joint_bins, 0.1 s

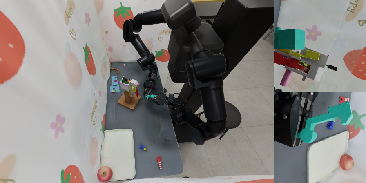R joints -70 -27 136 -123 -52 5 -47, 206 73 134, 36 75 -55, 93 -26 25, 10. L joints 15 46 -73 -98 13 -56 48, 198 96 172, 94 -34 0, -32 -88 34, 7. Camera 323 575 956, -5 -56 -83, -100 10 0

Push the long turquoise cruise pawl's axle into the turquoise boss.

128 128 128 128 128 128 128 0 128 128 128 128 128 128 128 0
